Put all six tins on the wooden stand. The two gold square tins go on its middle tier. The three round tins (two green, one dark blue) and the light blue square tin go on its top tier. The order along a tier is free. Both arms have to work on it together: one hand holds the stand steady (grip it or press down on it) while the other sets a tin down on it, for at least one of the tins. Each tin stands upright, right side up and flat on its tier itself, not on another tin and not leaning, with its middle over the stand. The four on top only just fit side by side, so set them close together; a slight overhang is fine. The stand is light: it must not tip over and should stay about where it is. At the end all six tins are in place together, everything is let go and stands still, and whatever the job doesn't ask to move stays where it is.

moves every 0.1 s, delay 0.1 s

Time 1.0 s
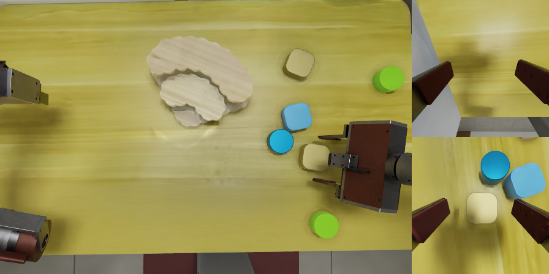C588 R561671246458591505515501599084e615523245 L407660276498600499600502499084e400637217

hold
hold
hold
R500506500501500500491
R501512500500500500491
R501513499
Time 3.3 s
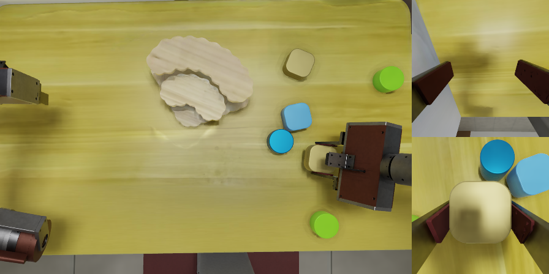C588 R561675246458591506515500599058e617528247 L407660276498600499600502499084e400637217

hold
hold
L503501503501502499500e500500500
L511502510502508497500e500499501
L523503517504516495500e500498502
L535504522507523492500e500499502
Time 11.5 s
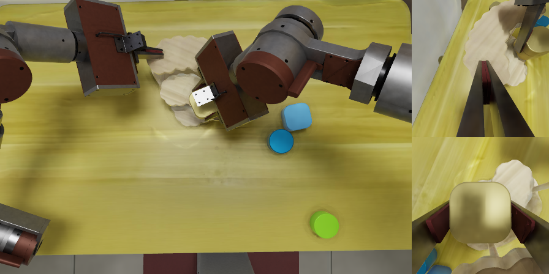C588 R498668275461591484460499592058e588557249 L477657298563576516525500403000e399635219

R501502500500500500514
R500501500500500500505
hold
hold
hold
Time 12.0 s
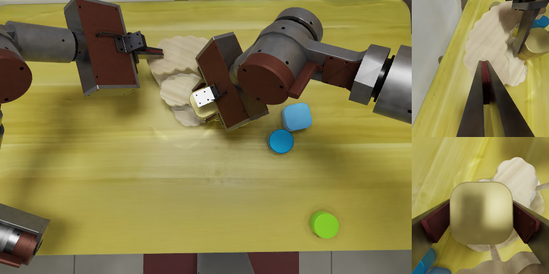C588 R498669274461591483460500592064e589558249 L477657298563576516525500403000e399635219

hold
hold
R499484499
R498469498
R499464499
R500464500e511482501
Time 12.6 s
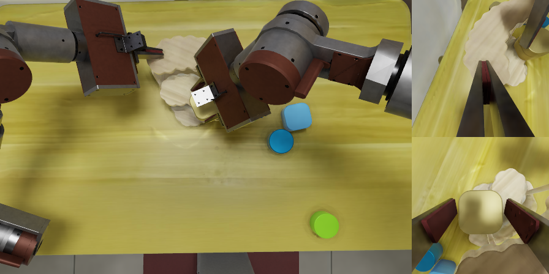C588 R498661273461591483460500592064e591553249 L477657298563576516525500403000e399635219

R509457506500500500520e519480501
R517451510500500500520
R525452514500500500505
R531456516
R532458517
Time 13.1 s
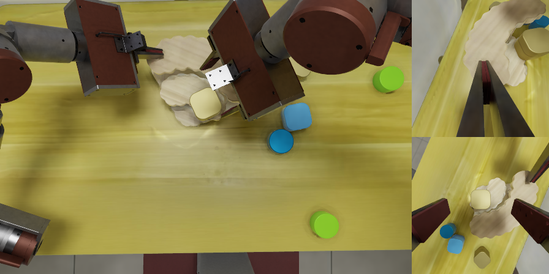C588 R506637277461591482460501592083e600540249 L477657298563576516525500403000e399635219

R532458517
R518476510
R504494503
hold
hold
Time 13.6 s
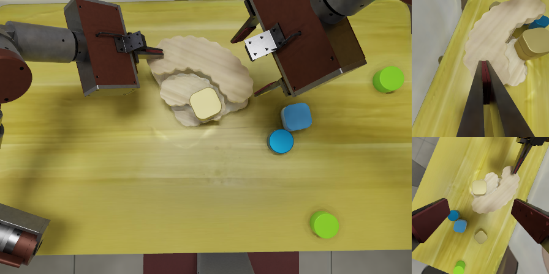C588 R517624283461591483460500592083e609532247 L477657298563576516525500403000e399635220

hold
L496498501499499501500e501500501
L485490503497496502500e504498503
L471480505495491503500e506496506
L462474505494488504500e509494509
L457471502492486505500e511492511
L456472498491485504500e512491511
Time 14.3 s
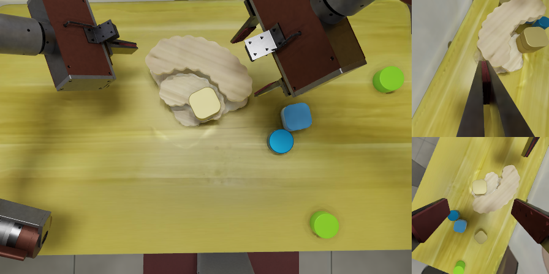C588 R517624283461591483460500592083e609532247 L462649299555582517539493408000e402634222

L461476495492486503500e511492510
L469482493493489503500e509493508
L481489494496494502500e506495505
L494496498e502499502
hold
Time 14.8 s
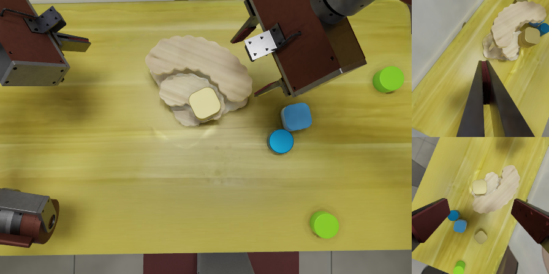C588 R517624283461591483460500592083e609532247 L446640297547586517556486418000e407630226

hold
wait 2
R500503499500501500500e501500500
R499510497498503502500e501500500
R499519496496505504500e501501501
R501528496495508504500e502503501
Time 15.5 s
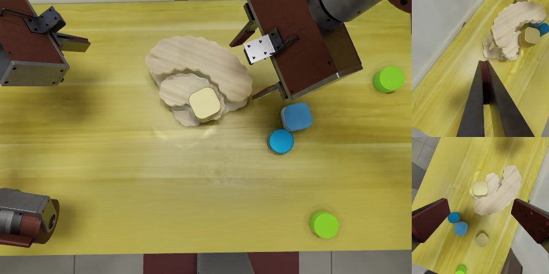C588 R516627282459589482463501593083e609532247 L446640297547586517556486419000e407630226

R504535498495511505500e503504502
R509539502495514505500e503504502
R515542507495517504500e502504502
R522543514497520503500e502504502
R532544521499522501500e502503502
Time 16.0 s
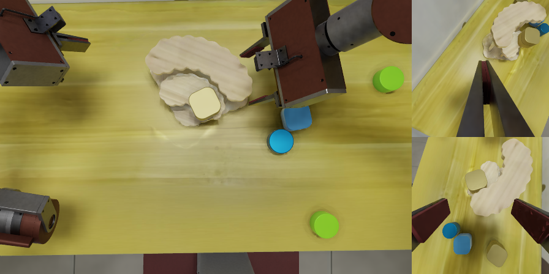C588 R521647283446584487488507599083e611534248 L446640297547586517556486419000e407630226

R540542525500522499500e502503502
R546539527502522497500e501502501
R548533526503520496500e501501501
R546526523503517495500e501501501
R538519519503513496500e500501501
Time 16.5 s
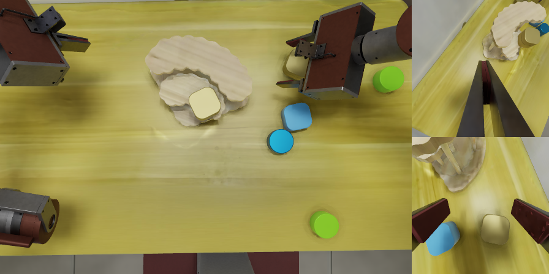C588 R544667297449585511527504596083e612535249 L446640297547586517556486419000e407630226

R522511510502507498500e500500500
R508504503501503499500e500500500
hold
hold
hold
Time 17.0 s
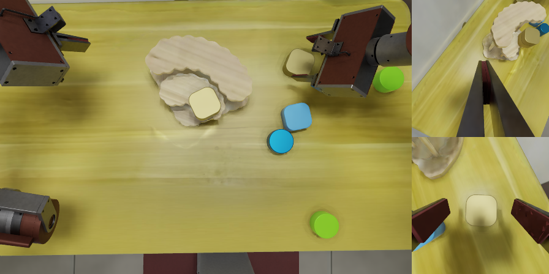C588 R553671300453586518536500593083e612535249 L446640297547586517556486419000e407630226

hold
R500506501500501500492
R500512501500501500492
R500514500
R500514499500501500500
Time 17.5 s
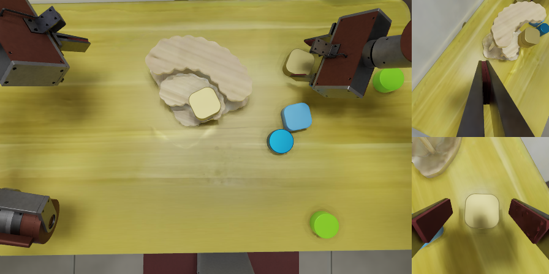C588 R552674300453586518537501593076e611538250 L446640297547586517556486419000e407630226

R500514499
R499510500500501500500
R500510500
R500513500
R500511499
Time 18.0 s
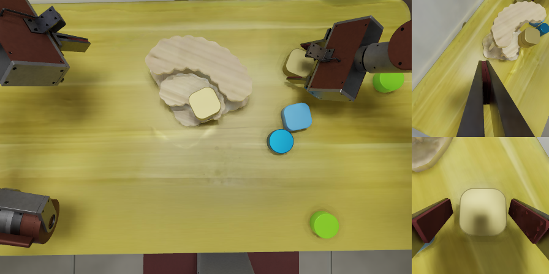C588 R552681300453586519539501592076e611543251 L446640297547586517556486419000e407630226

R500508499
R500508500
R500505500500500500468
R500501500500500500468
R500500500500500500487
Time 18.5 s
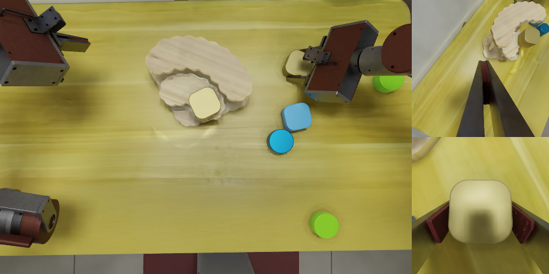C588 R552685300453587519539501592058e611546251 L446640297547586517556486419000e407630226

R500500500500500500486
R500500500500500500486
R500478500
R500455500
R491447500
R482447497
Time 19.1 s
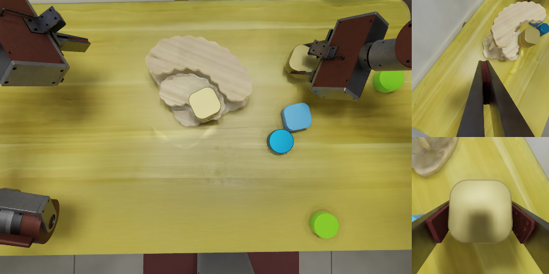C588 R552673300454586519539500592058e610537249 L446640297547586517556486419000e407630226

R473452494
R468456492
R481476495
R495493499
hold
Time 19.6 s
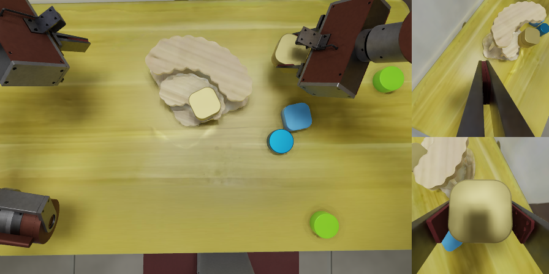C588 R540653297453586519538500592058e601519243 L446640297547586517556486419000e407630226

hold
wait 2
R495500501501500501490e499501500
R482497504503501504490e497504501
R466493507505501507490e495507502
R451490509506502510490e493512504
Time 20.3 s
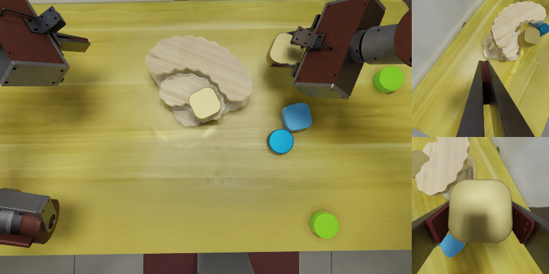C588 R535652298450584522539499592058e600520243 L446640297547586517556486419000e407630226

R443487511508504512490e491515504
R439485512509506512490e489517504
R441484512508509511490e488520504
R446486510508511509490e488522504
R455491507504514507490e488523504
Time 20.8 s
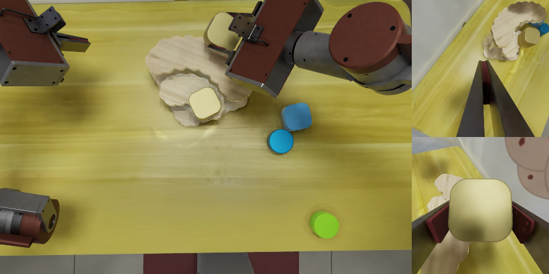C588 R504644306438567541550492586058e594529245 L446640297547586517556486419000e407630226

R463496500501514502490e487523503
R471502492498513499490e486522502
R478509483493512497490e486522501
R482514474491510494490e486521500
R486516466488508492490e486520499
